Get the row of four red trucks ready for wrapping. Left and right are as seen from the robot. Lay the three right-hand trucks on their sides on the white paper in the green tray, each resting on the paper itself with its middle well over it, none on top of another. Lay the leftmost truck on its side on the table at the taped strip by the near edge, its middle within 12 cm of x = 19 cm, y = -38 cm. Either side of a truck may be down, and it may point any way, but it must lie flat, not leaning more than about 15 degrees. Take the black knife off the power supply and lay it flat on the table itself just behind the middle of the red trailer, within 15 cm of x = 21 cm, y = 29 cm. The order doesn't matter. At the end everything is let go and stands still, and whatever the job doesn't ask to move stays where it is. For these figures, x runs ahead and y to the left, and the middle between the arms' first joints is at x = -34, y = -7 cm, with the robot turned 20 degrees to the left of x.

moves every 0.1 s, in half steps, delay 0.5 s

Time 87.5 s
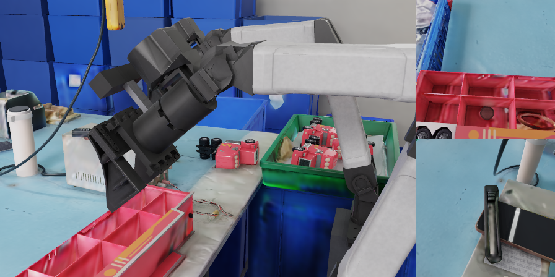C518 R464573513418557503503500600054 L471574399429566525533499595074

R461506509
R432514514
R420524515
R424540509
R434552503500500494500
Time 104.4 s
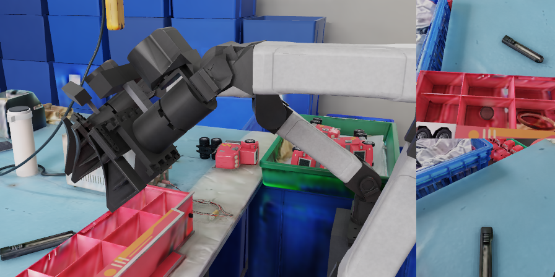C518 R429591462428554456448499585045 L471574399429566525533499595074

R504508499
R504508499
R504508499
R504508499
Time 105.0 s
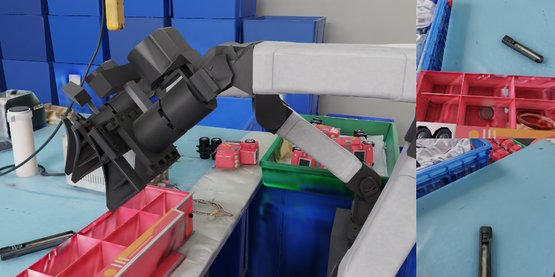C518 R429591462428554457448499585045 L471574399429566525533499595074

done
